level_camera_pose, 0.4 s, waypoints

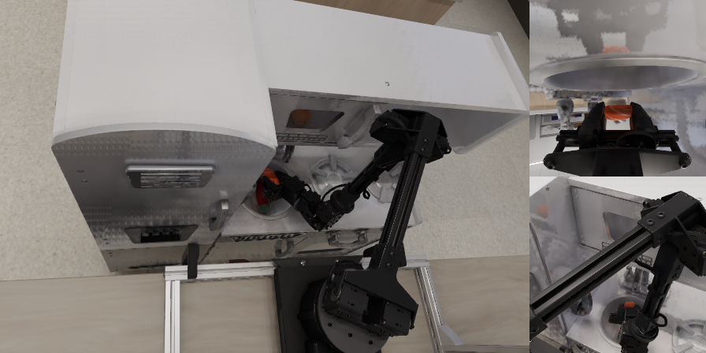R 236 692 333, -51 47 72, -83 -4 -56, 27. Camera 729, 27 86 42, 95 -30 0
R559673333449547572417496444027

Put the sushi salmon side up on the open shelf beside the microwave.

R563671332454548575414498448000
